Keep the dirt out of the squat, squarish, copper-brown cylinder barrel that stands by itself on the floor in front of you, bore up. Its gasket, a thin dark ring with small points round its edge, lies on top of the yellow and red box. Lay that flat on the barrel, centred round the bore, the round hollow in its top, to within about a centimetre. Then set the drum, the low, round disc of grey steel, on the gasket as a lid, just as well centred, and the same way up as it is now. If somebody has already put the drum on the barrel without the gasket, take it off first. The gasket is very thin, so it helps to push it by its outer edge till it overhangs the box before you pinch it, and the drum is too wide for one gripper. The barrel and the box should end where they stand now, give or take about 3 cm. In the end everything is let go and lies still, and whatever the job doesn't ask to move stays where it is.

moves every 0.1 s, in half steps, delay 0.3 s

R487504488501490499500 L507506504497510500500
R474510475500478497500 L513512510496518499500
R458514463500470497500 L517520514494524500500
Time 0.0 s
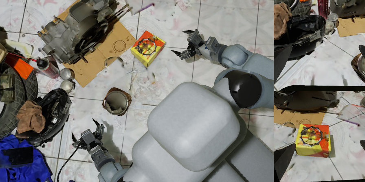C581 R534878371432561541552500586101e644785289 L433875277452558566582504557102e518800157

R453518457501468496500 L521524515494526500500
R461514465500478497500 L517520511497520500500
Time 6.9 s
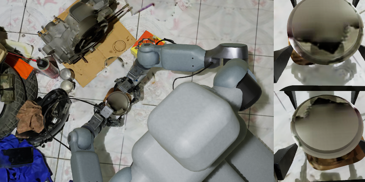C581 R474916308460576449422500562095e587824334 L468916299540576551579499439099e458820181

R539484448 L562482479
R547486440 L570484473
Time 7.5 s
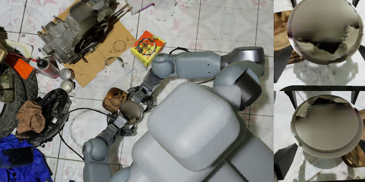C581 R489916297460576449422500562095e601820330 L483916288540576551579499439099e464815170

R513528463 L538526495
R508530469 L531528502
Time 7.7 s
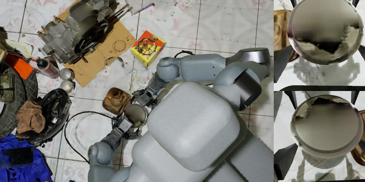C581 R495917293460576449422500562095e605819328 L488917284540576551579500439099e467814168

R505524469 L530522501
R501514473 L526512505
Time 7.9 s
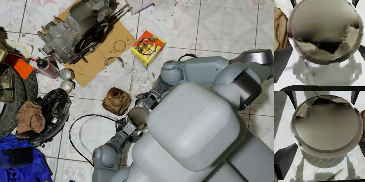C581 R498920291459576449422500562095e607818327 L492920281540576551579500439099e468814167

R495510476 L520508511
R493508479 L517506514
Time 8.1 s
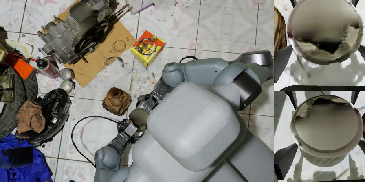C581 R500924290460576449422500562095e607819326 L493924280540576551579500439099e470815168

R490506479 L514504514
R488504480 L514502514
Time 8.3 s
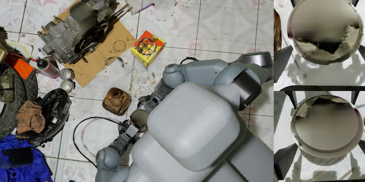C581 R501926289460576449422500562095e607820325 L494927279540576551579499439099e470816168

R488504480 L513500515
R490504482 L514500517
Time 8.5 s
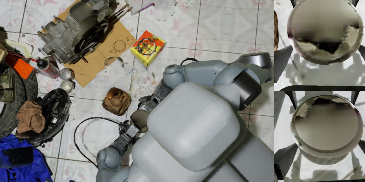C581 R501928289460576449422500562095e606820324 L495928279540576551579499438099e471816169

R490500482 L514498517
R488494483 L513494518
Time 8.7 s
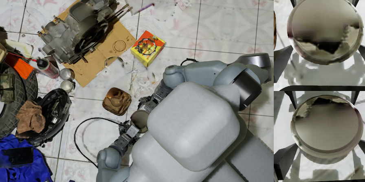C581 R501930288460576449422500562095e606821324 L495930279540576551579499439099e471817169

R487490482 L513488518
R487490482 L512486517
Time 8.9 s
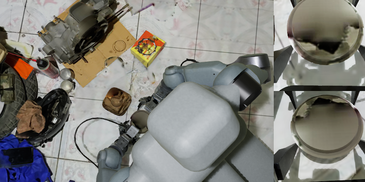C581 R501931288460576449422500562095e605821324 L495931279540576551579499439099e471817170

R487490482 L512486517
R487488482 L512486517
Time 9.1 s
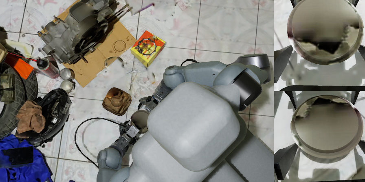C581 R502932288460576449422500562095e605821323 L495932279540576551579499438099e472818170

R487488482 L512486517
R487488482 L512486517
R487488482 L512486517
R487494482 L514492517
R488500480 L514496517
R490504482 L512500514
R491504486 L510500513
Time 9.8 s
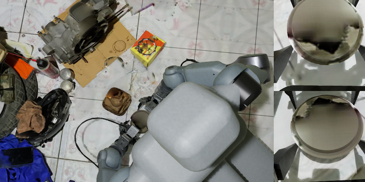C581 R501932288460576449422500562095e605821323 L495932279540576551579499439099e472818170

R493502490 L507498513
R496500493 L506498511
